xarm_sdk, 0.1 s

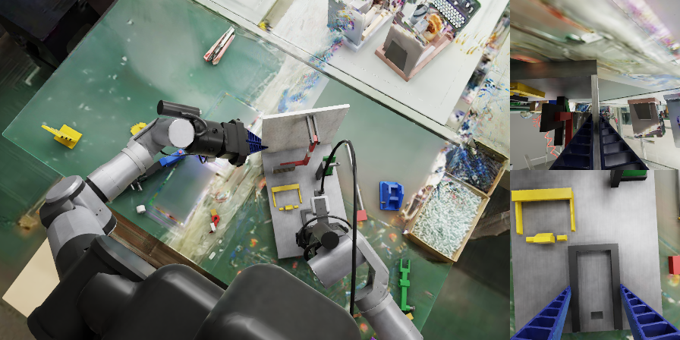R 335 -33 40, 31 25 -92, 64 -77 0, 64. L 449 204 78, 49 -60 -63, 77 64 -1, 9. Camera 118 25 1130, 24 15 -96, 53 -85 0
right.set_servo_cartesian([335.3, -32.7, 39.8, 179.8, -23.4, 39.7])
right.set_gripper_position(528)
left.set_servo_cartesian([449.0, 204.2, 78.4, -179.2, 50.7, 130.1])
left.set_gripper_position(70)

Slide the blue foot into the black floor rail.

right.set_servo_cartesian([337.6, -29.0, 41.8, 179.7, -23.8, 39.2])
right.set_gripper_position(441)
left.set_servo_cartesian([461.3, 201.2, 86.2, -179.4, 52.3, 129.6])
left.set_gripper_position(0)
